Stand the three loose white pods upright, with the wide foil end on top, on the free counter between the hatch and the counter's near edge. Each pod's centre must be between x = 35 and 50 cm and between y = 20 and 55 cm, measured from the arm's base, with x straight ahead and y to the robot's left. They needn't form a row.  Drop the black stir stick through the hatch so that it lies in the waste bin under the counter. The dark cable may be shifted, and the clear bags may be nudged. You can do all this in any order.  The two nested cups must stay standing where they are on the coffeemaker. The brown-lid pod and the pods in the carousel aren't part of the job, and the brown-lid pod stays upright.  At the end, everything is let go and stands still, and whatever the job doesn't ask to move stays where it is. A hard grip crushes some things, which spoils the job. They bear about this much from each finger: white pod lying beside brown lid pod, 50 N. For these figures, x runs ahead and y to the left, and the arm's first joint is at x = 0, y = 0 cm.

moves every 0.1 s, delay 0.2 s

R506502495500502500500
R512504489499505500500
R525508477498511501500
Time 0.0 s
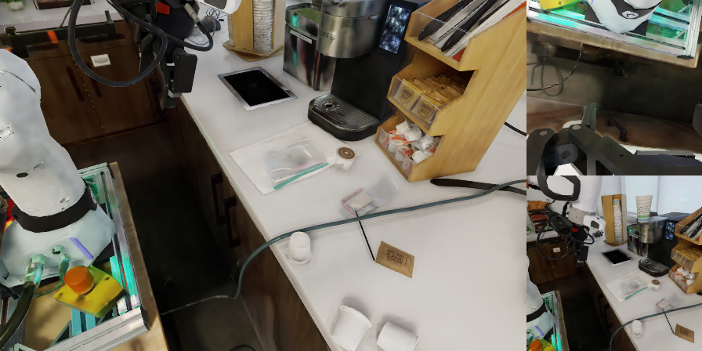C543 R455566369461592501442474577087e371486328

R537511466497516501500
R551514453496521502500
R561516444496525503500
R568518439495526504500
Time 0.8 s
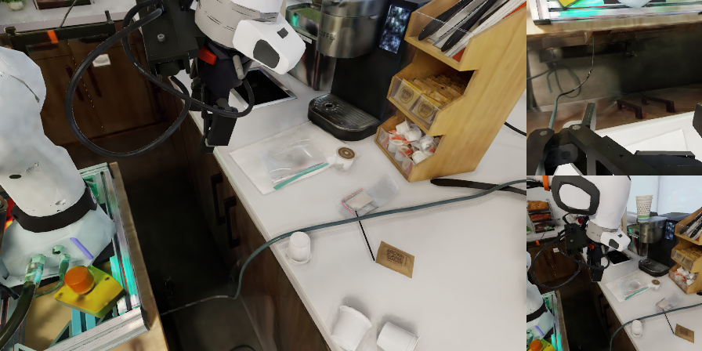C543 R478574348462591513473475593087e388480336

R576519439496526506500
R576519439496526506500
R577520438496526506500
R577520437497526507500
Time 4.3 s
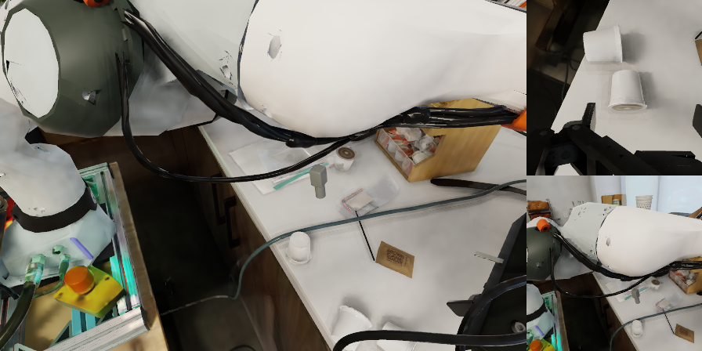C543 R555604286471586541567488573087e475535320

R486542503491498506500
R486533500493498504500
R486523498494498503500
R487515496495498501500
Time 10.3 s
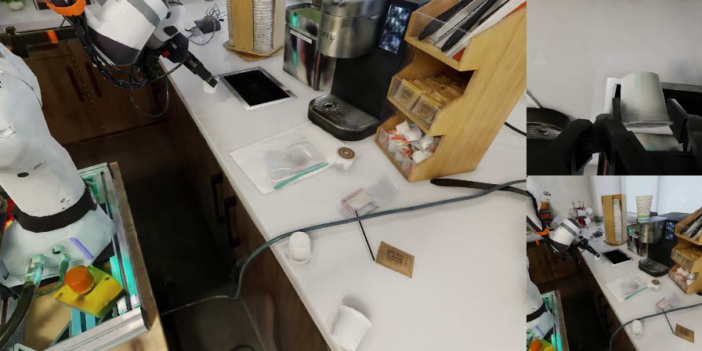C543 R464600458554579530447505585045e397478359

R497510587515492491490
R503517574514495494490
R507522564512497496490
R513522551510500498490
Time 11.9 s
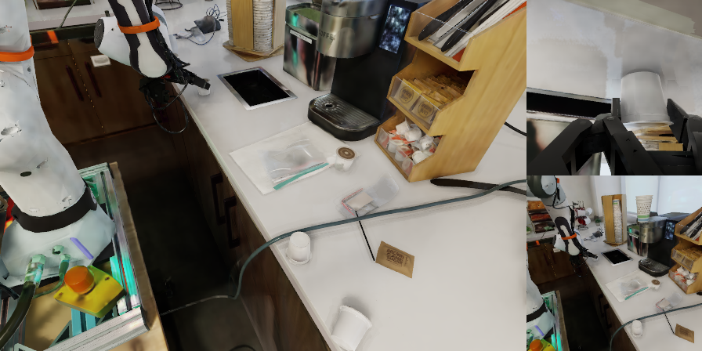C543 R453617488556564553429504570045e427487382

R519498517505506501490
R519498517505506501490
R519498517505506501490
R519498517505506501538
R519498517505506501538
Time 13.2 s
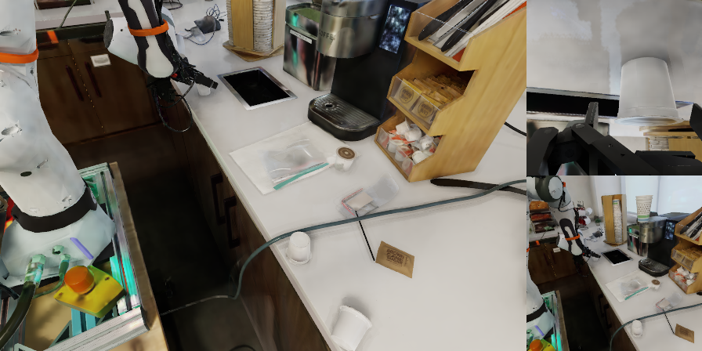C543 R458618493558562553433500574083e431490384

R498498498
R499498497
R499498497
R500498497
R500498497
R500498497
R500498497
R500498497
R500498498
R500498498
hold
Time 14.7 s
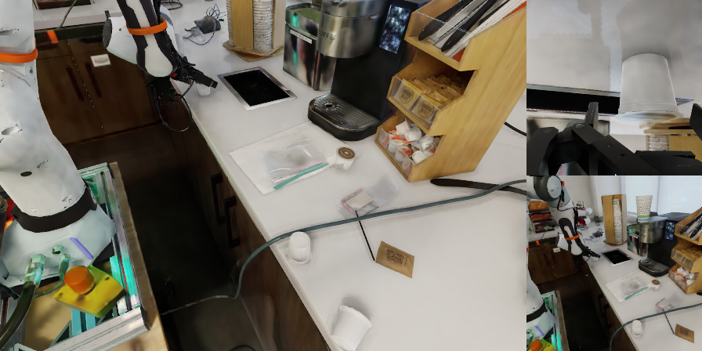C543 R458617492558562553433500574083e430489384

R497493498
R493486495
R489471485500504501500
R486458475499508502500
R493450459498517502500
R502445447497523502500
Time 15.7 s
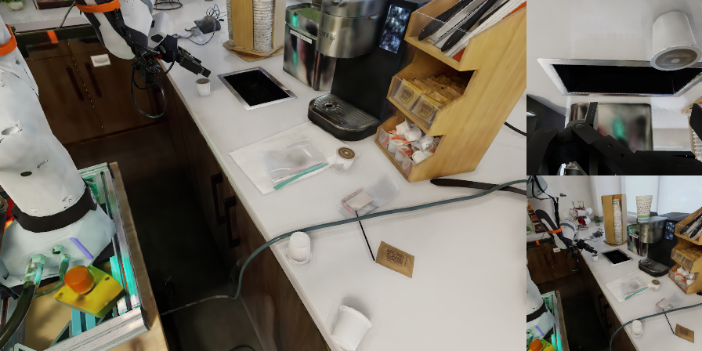C543 R459600477568564535456499590083e409480371

R544486413498534505500
R543491414498534505500
R541495416499533506500
R539497418499532506500
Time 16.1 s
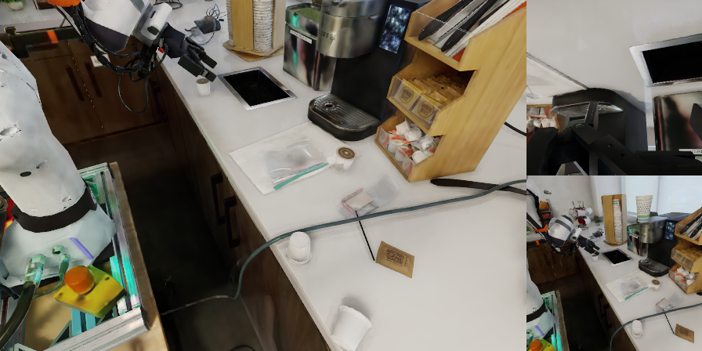C543 R472594452575566507493498600083e396478361

R537499419499531507500
R536500419500530507500
R535501419500530508500
R534502419501530508500
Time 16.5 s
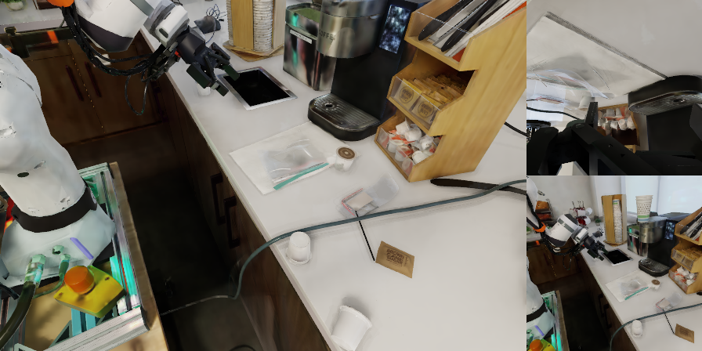C543 R486592427570569481528498596083e392478357

R532502419501530508500
R531503419502530508500
R529503420503530507500
R529503421503531507500
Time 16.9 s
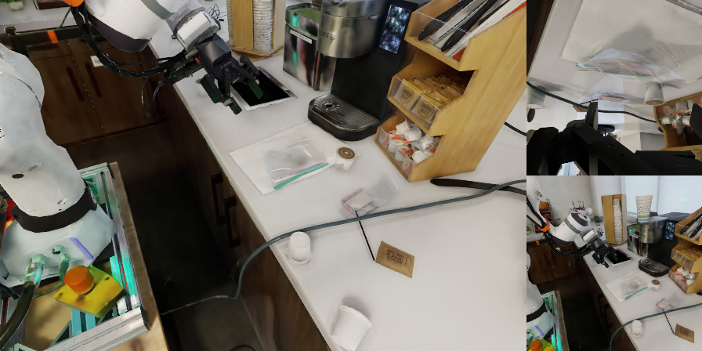C543 R498592401558571461558498582083e393478356

R529503422504531507500
R529504423505532507500
R529507423505532507500
R529509423506533506500
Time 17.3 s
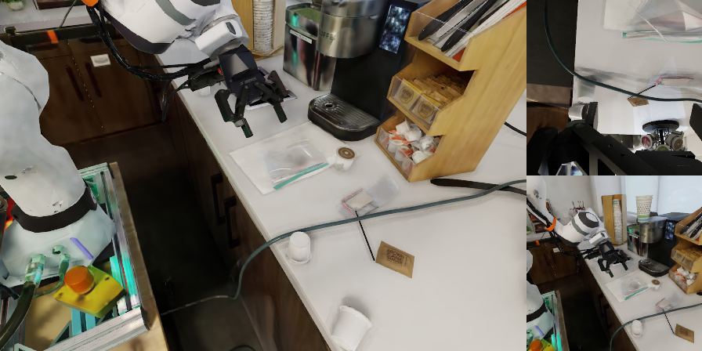C543 R507591374541574447581497559083e396477355

R529510423506533506500
R530511423506534506500
R530512422507535505500
R531513422507535505500
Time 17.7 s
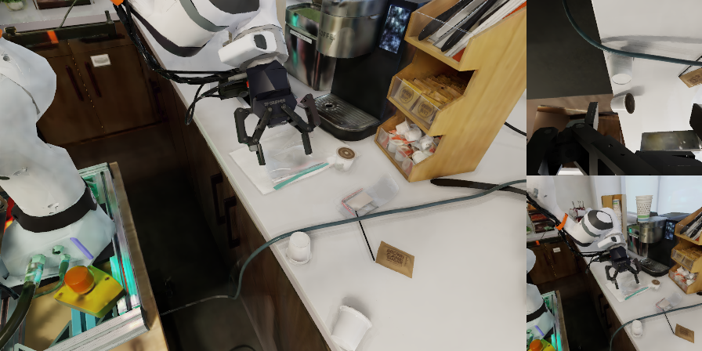C543 R514590348521577439596497529083e404477354

R531514421507536504500
R531515421507537504500
R532517422507538503500
R534519424508539502500
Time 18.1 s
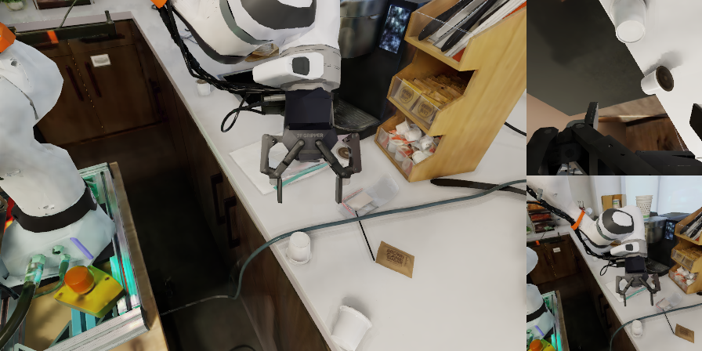C543 R521590322499580440600496494083e418478351

R533525435507536502500
R532530445507533502500
R526535466506524503500
R522537483505516503500
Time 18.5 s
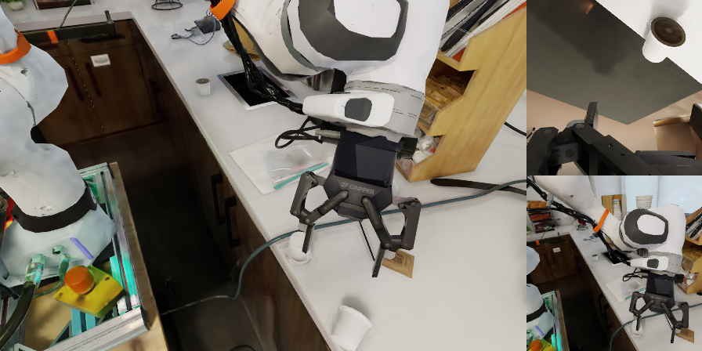C543 R527591299479583449590496457083e434483346

R516530496504508503500
R512521503503504503500
R509513505503502502500
R507509505503502502500
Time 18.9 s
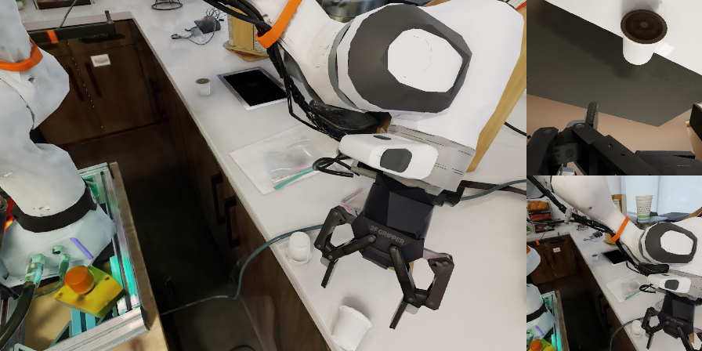C543 R531599291471584454582497443083e445489343

R506508505504502502500
R505508505504501503500
R505508503503500503500
R504507502502499502500
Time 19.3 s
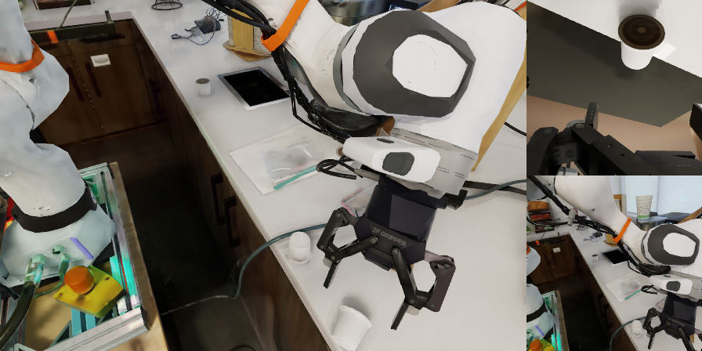C543 R532599292470584455581497441083e447490343

R503505501
R501502500
hold
R499498499
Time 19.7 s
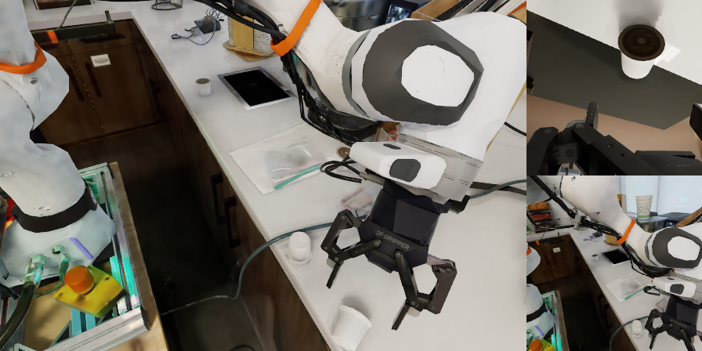C543 R533602292469585457581500441083e449492343

R499498500
R498498500
R498498500
R498499500
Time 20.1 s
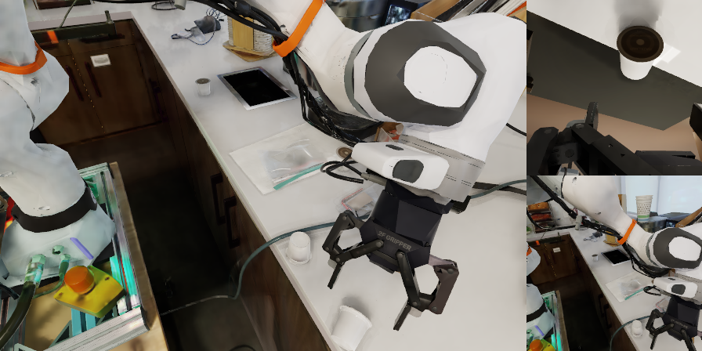C543 R534602292469585457581500442083e449492343

R498499500
R498499500
R498499500
R498499500
R498499500
R498499500
R498500500
R497500500
R497501500
R498501500
hold
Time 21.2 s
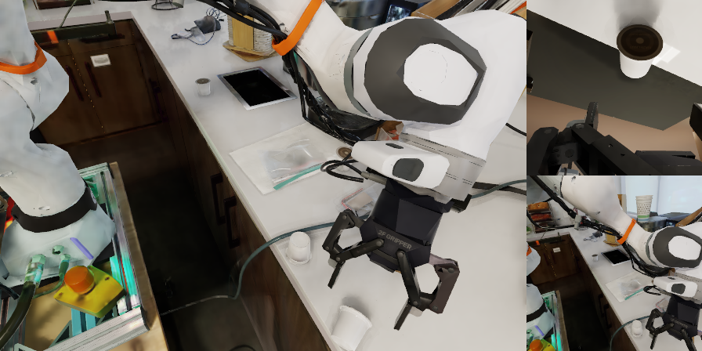C543 R533601292469585457581500442083e449492343

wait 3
R501507499
R501515498
R501528498
R503540497
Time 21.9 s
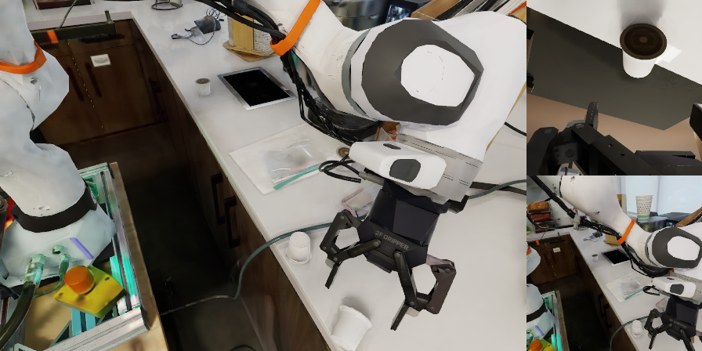C543 R532602292468585457581501442083e449492343

R504546497
R506546496
R507539496
R508531496
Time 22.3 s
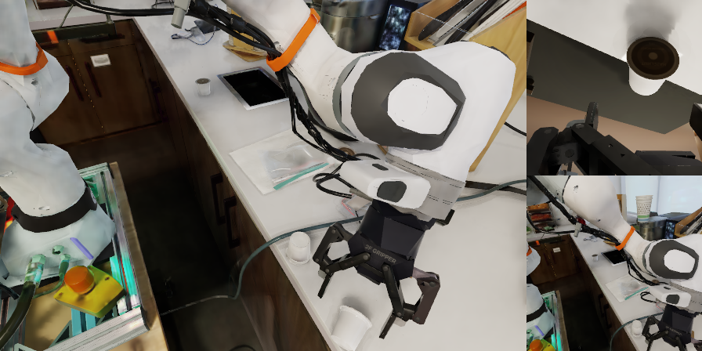C543 R531610292468585458581502442083e451493342

R508523496
R508518496
R508513496
R508510496
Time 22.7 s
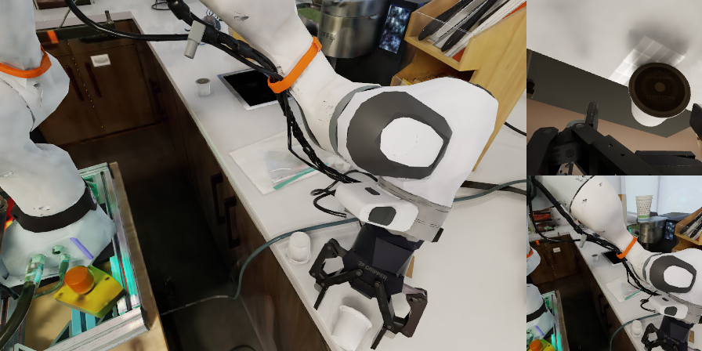C543 R531618292468585459581502442083e454496342

R508508497498499499460
R508507497498499499460
R507506496498499499460
R506504496498500500460
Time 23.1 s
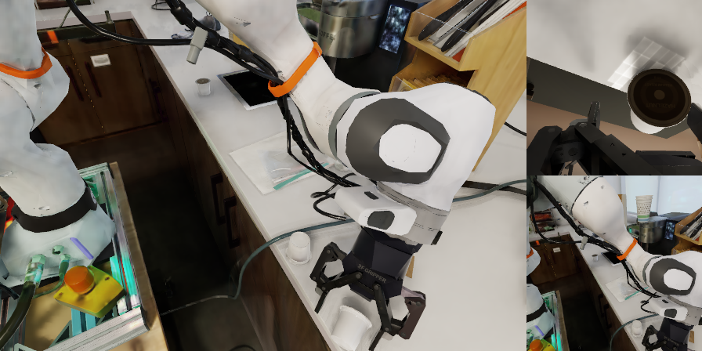C543 R531620292468585459581502442075e455497342

R505502497498500500460
R504499498499500500460
R503499499499500500460
R501499500500500500460
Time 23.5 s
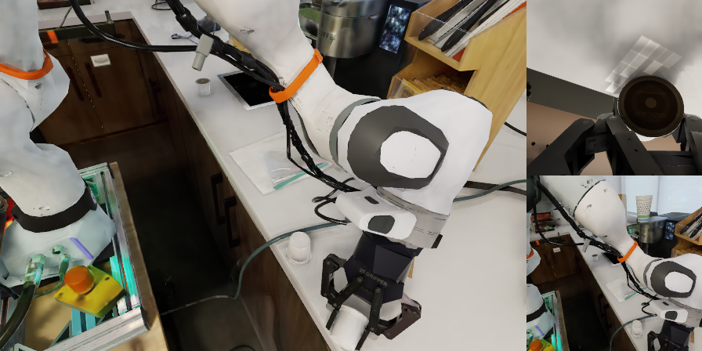C543 R532621292469585457581501442042e456498341

R500499500500500501460
hold
hold
R498499500
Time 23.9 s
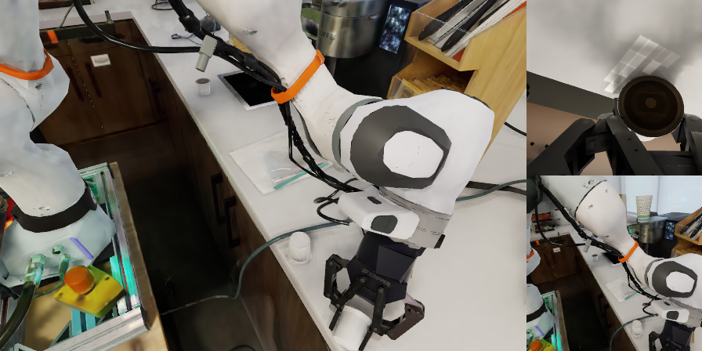C543 R533621291469585457581500442042e457498341

R498499500
R498499501
R498499501
R499499501
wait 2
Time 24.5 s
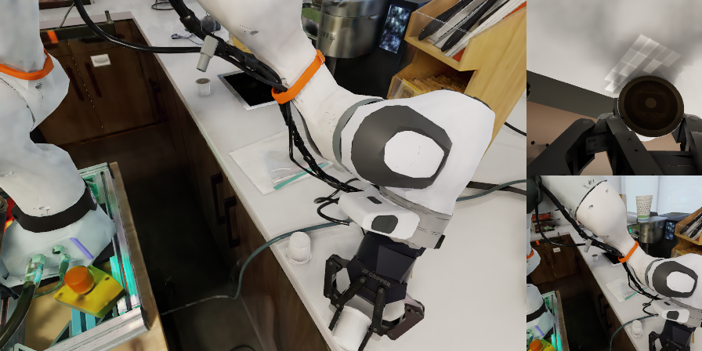C543 R533621291469585457581500442041e457498342

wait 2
R499494500
R499488501
R499477502501499499490
R498467504
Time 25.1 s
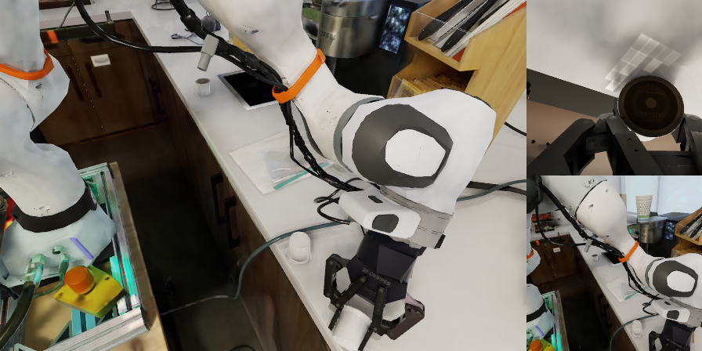C543 R533621291468584457581501442041e457498342

R495454513504497497490
R492446521506495495490
R485447540511492493490
R477452557514489491490
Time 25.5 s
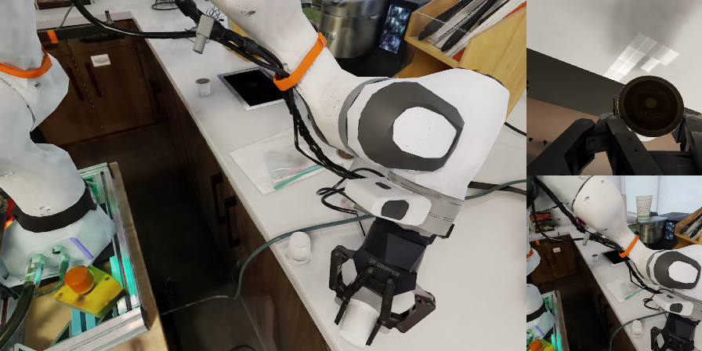C543 R535613292470585456582500443041e453495342

R469464576517487490490
R467474589519485489490
R465484595520484488490
R465489596519484489490
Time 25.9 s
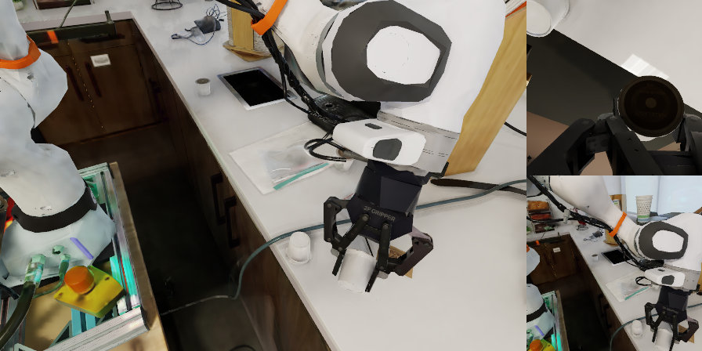C543 R532600306479591465588502452041e440487345

R464493594519485489490
R465495592518486490490
R465496590518487491490
R465497589518487491490
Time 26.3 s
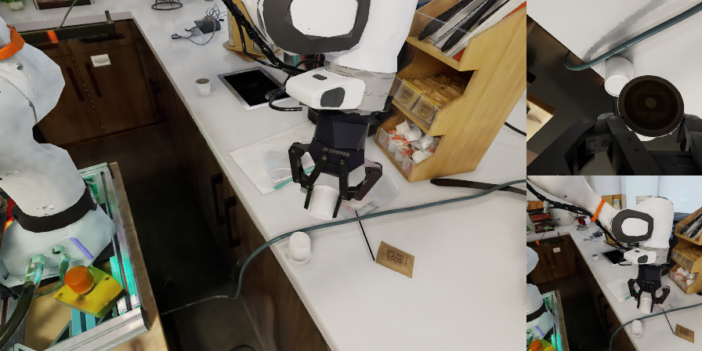C543 R525596334490598481594503467041e424480349

R466498588518487492490
R465498586517488492490
R465498584517488493490
R464498583517488493490
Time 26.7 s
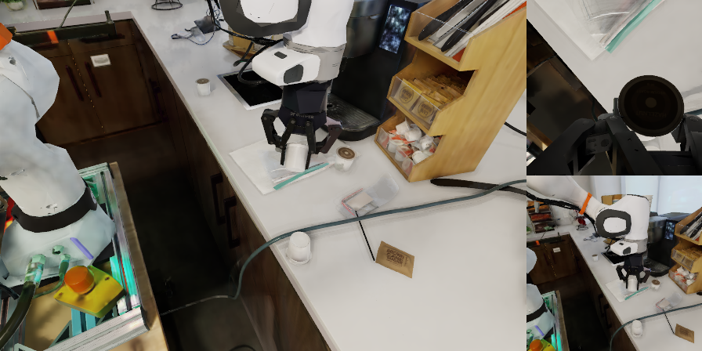C543 R516596363496600499598504482041e412477351

R463499582518489494490
R463499580518489495490
R462499578518489496490
R462500577518489496490
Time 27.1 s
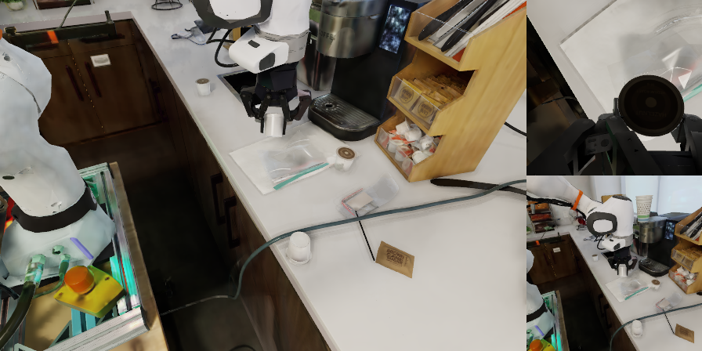C543 R506595390497599517600504496041e405477352

R461500576518489497490
R461501575517489498490
R461502574517489498490
R462504574517490499490
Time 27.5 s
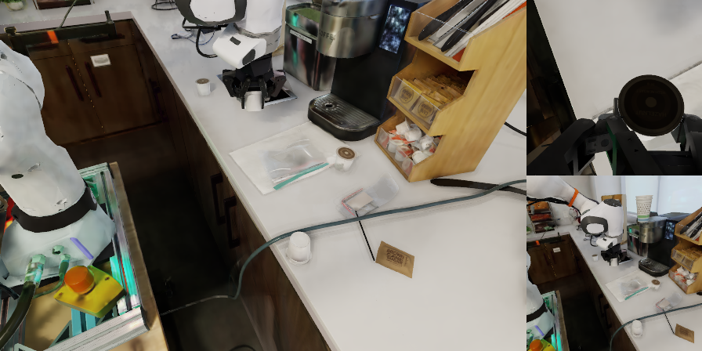C543 R494595416493593535599503512041e403477352

R463509573517490501490
R464513573517489502490
R468518572517489503490
R472522573517489504490
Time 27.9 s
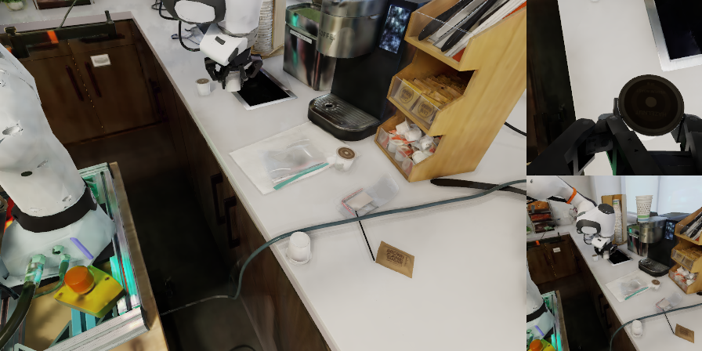C543 R479594441484585551596502527041e405477354

R479530565515490504490
R484537558514491504490
R491543544510493504490
R495545533508496504490
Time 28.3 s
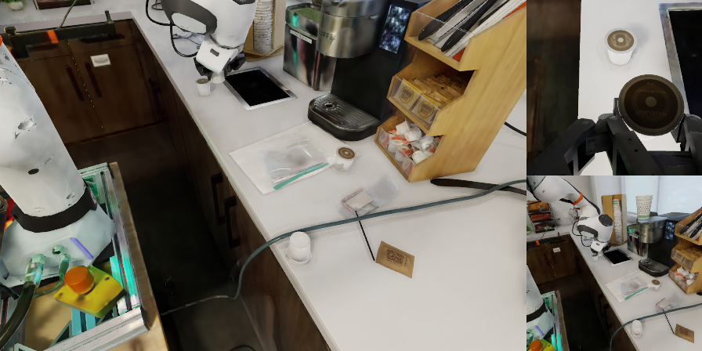C543 R467598462473573562591500540041e413479362

R500541522504498504490
R501536514503500503490
R503527508
R502520505
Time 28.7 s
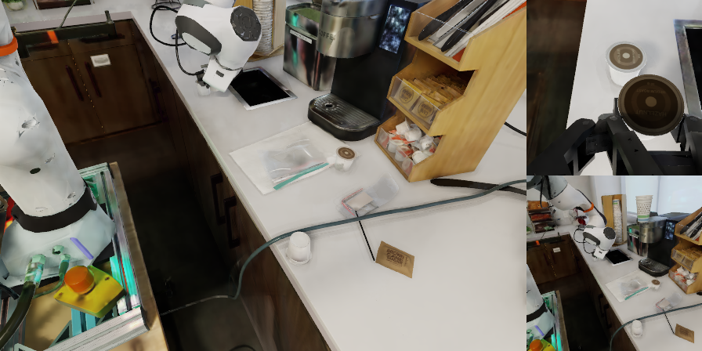C543 R463610472465567566588499547041e424483373

R502514502
R502510500
R502508499
R502508498499503500490
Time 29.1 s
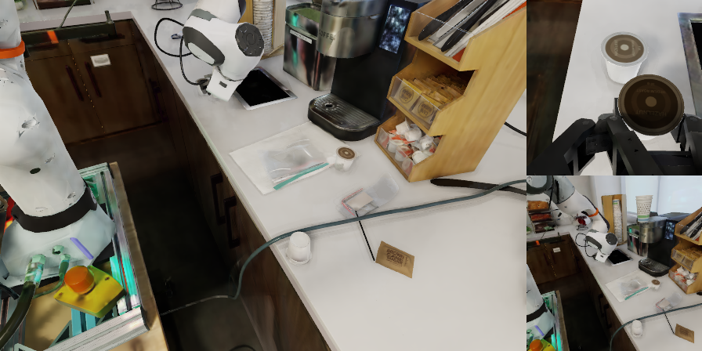C543 R463616475464565567588500548041e429486377

R501509497499503500490
R501509497498503500490
R501508497498503500490
R502507497498503500490
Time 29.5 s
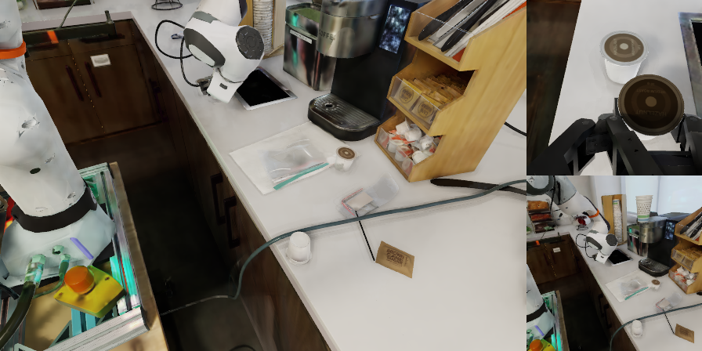C543 R463617475464565567587499548041e430487378

R503506496498503500490
R503506496498503500490
R503505495498504500490
R503505496498504500490
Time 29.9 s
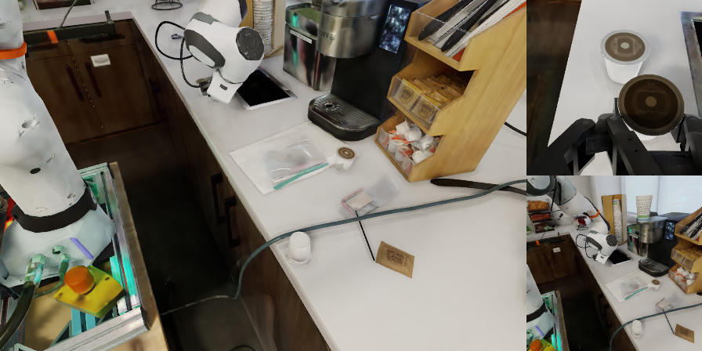C543 R463618476463565567587499549041e430487379

R502504496498503500540
R500502496499502500540
R499501496499501501540
R499500496499501501534
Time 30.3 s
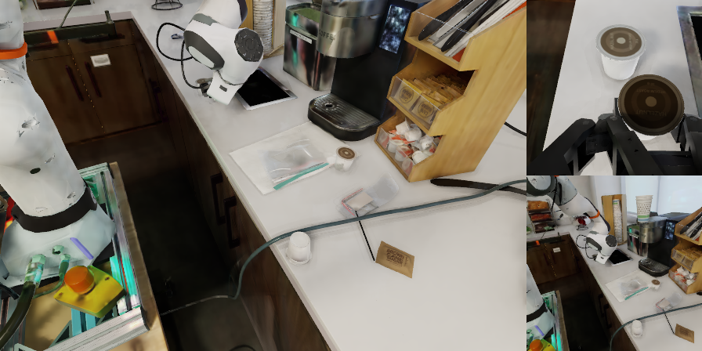C543 R464619476465566567588499547045e431487379

R499499497500500501524
R499498498500500500515
R498498499500500500506
R498498500
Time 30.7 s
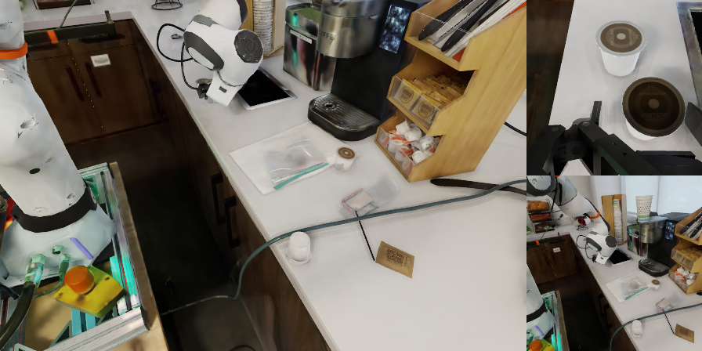C543 R464620475465566567589500546079e431487379

R499498500
R499497499
R500497499
R500497499
R500498499
hold
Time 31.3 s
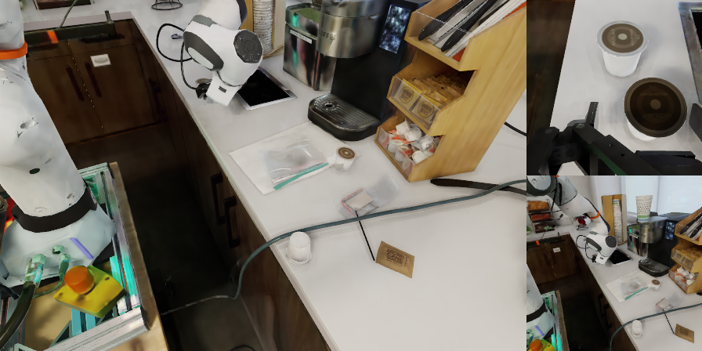C543 R463619475465566567589500546082e431487379

hold
hold
hold
hold
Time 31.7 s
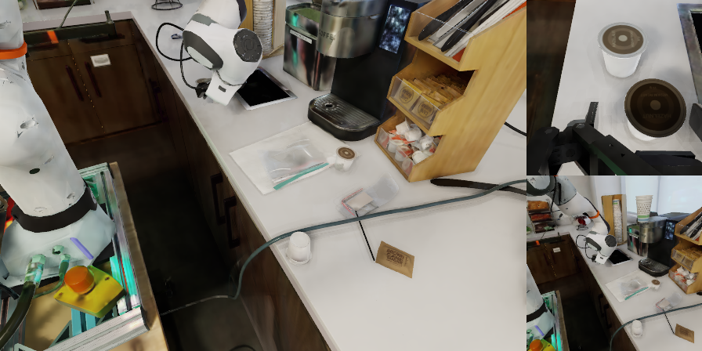C543 R463619475465566567589500546082e430487378

R502493496
R504487493
R508472483498500499500
R510461474497500499500
R515449459492501497500
R517441448489502496500
R520445435484503494500
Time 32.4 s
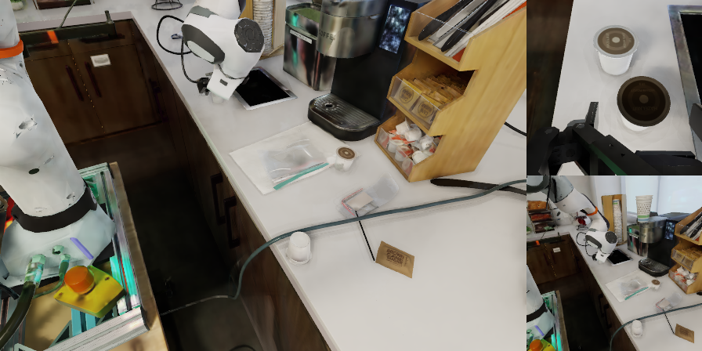C543 R467613471468568566590500544082e426484374

R521452426480504493500
R523466419478505493500
R525477416477505493500
R527487415476505493500
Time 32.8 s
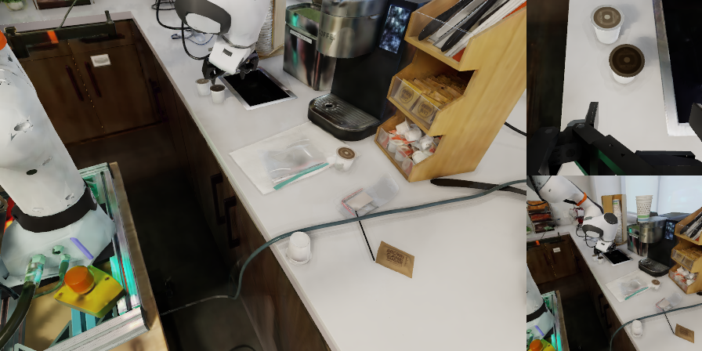C543 R477598454477580555592499540082e414478361

R529493415476505494500
R530497416476505495500
R530499416476506495500
R529500415476506496500
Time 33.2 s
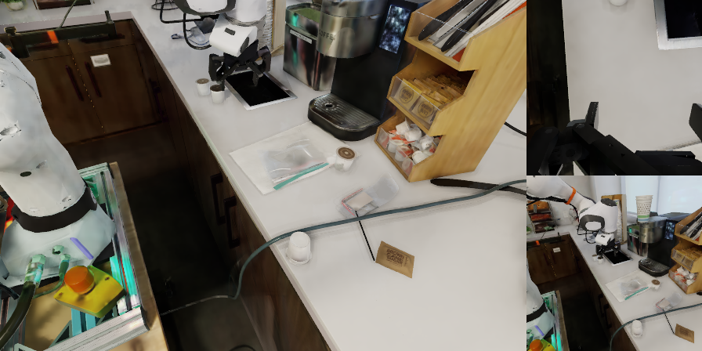C543 R487593430489593535594498534082e404477353

R528500415476505496500
R526499414476505496500
R525499414475505496500
R523498413475505497500
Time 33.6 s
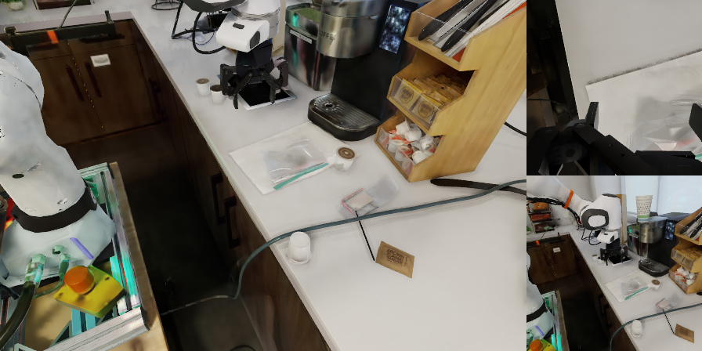C543 R498593405498599513596498528082e401477351

R521498413475505497500
R520498414475505498500
R520498414474505498500
R520499414473505499500
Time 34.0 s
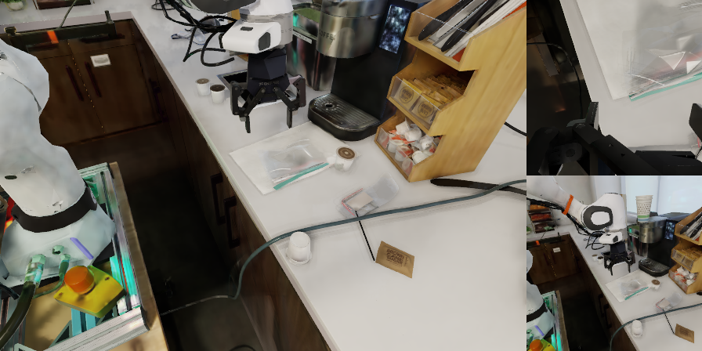C543 R506593378504599489598498521082e401477351

R521501414473505499500
R523504416473506500500
R525506418473506501500
R525511430476505502500
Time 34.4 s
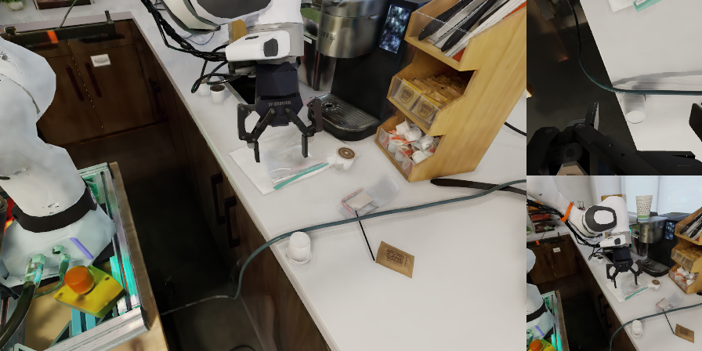C543 R511592352508593463599497515082e403477352

R526517442479504502500
R522522462485503502500
R518525477489502503500
R515518488493500503500
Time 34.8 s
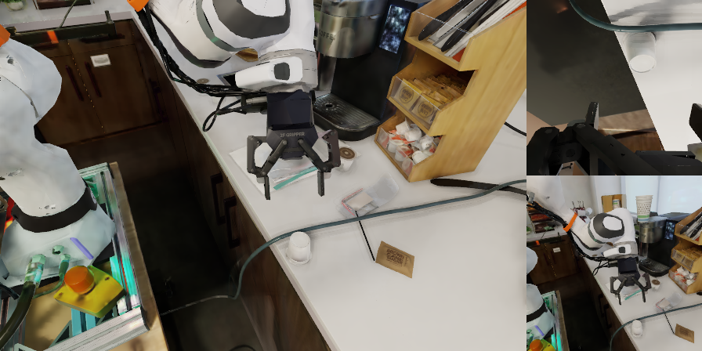C543 R516595331507582444600497509082e411477352

R513510493495499503500
R512503495496499502500
R511499495497499502500
R510499495497498502500
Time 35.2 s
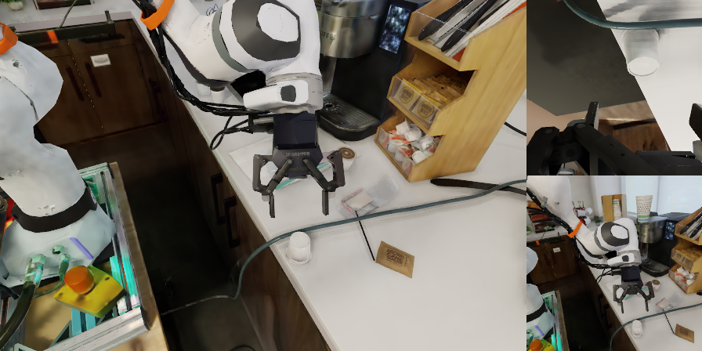C543 R517600328506579440600498507082e418478352

R509499495497498503500
R508501496497498503500
R506502497498499503500
R504502499
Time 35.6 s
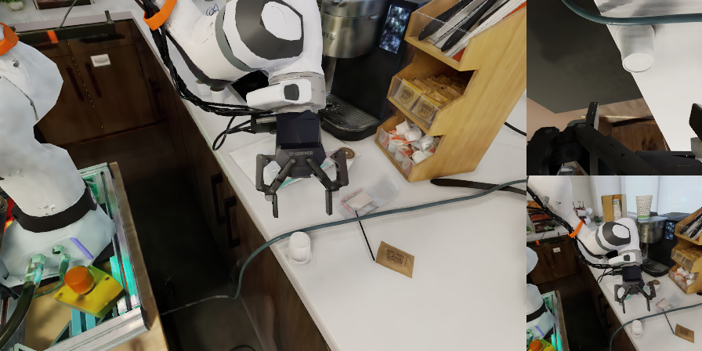C543 R519600328506578438600498508082e419479352

R502501499
hold
hold
R498498500
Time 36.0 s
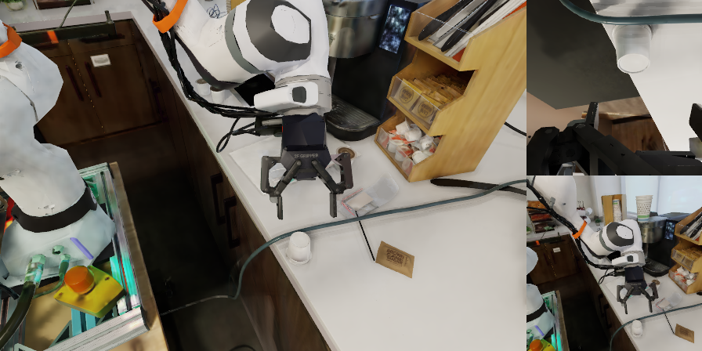C543 R521601327505578437600500508082e422479352

R498498500
R498498501
R498498501
R498498500
R498499500
R498499500
R498499500
R498499500
R497500500
R497500500
